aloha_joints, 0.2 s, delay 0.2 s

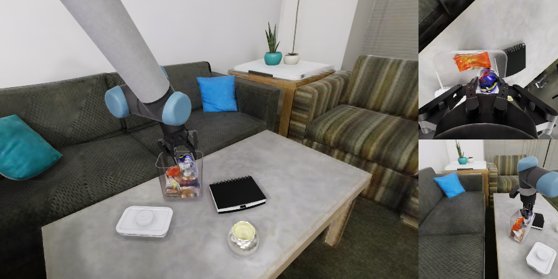R joints -173 -16 75 -153 -107 -32, 708 152 167, 9 -28 -96, 61 -74 28, 47. Camera 309 -323 569, 65 59 -47, 66 -75 -2
[-3.017, -0.273, 1.316, -2.674, -1.860, -0.560, 0.55]

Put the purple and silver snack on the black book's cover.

[-3.016, -0.357, 1.363, -2.637, -1.861, -0.558, 0.29]
